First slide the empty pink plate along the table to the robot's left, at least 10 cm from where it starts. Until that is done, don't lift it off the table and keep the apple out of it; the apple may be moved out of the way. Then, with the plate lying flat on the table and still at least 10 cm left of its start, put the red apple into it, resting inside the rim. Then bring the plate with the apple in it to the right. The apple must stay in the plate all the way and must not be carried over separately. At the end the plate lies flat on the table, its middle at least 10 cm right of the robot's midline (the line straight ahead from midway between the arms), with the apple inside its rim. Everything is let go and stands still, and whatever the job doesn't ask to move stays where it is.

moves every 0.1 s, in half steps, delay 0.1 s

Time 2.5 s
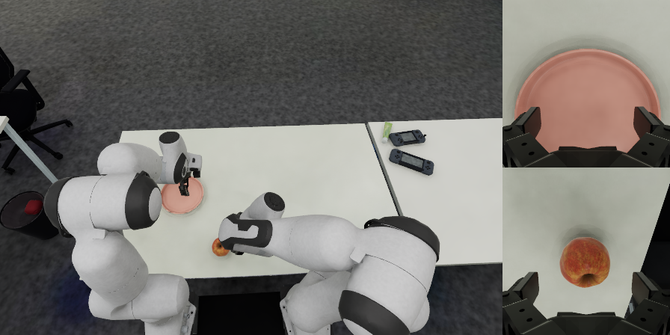C556 R484756340459591497506499400085e560621278 L432764402500600500505500400085e428626314

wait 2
L516510501
L533520502
L564542502
L588560504
L598572504
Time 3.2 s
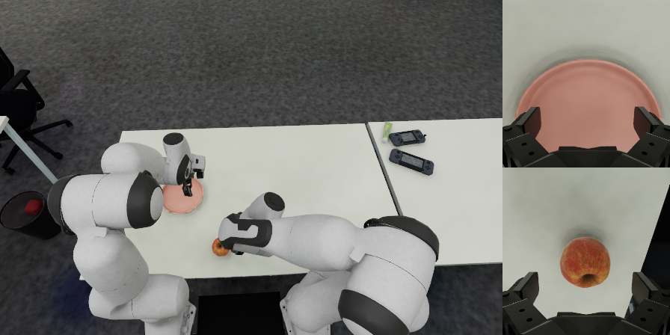C556 R484756340459591497506499400085e560621278 L439767402500600501505501400085e430628317

L599576506
L569576508
L543574510
R487514498e472496515 L506556511
R475530497e447494542 L481540510
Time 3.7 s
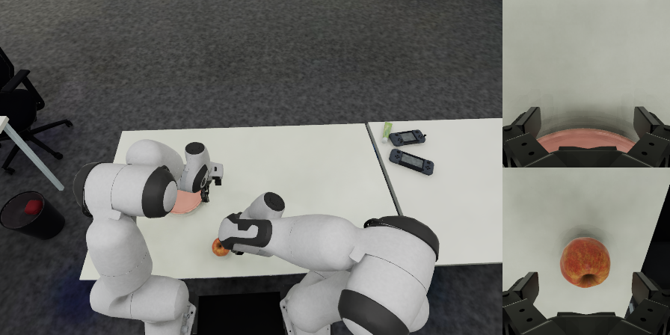C556 R483756340458591497505499400085e557621281 L453781402501600500505500400085e433633326

R465548496 L465520509
R459566499 L457506508
R458580502499498492500 L448500506
R456588504499498492500 L443496502
R454594505499498492500 L422496498
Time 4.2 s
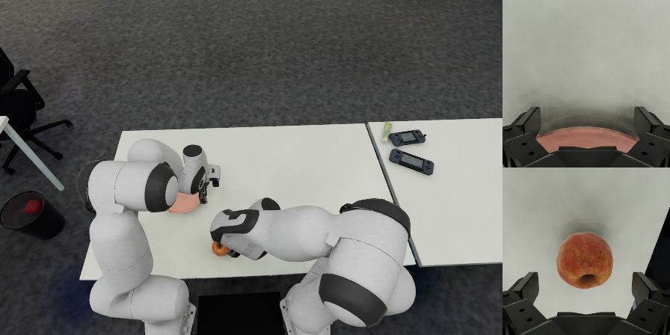C556 R478763339457590498504500400085e547621289 L447783403500600500507500400085e432635329

R452596503499498492500 L404496496
R455590500499498494500 L384496491
R457582498499498494500 L373496485
R469560500 L375494483
R478538502 L381492482
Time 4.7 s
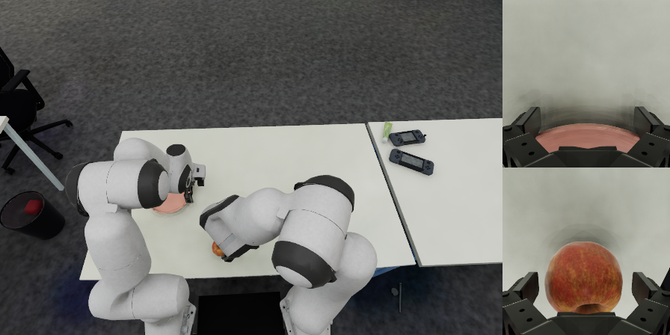C556 R472777338458591498505500400085e531624301 L428783403500600500507500400085e426635329

R484520503499498496460 L405492481
R488508502500500498460 L428490483
R490504502500500500460 L465472484
R492504500500498500460 L493452487
R492506500500498498460 L490428488
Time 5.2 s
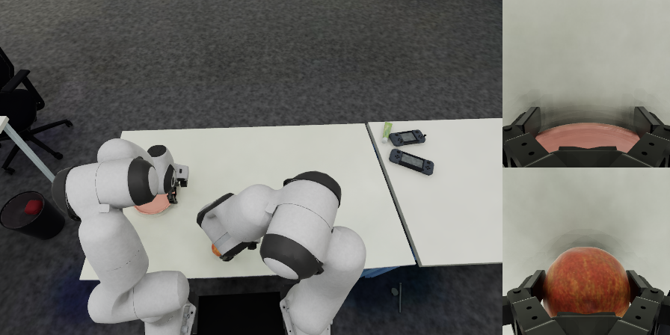C556 R471779339459591498505500400071e527626304 L415782403499600501507501400085e421634326

R492506500500498498460 L478412482
R492484500500500498460 L430426474
R492462500 L384446469
R478430510 L345470464495500497500
R467400518 L326486461495500495500
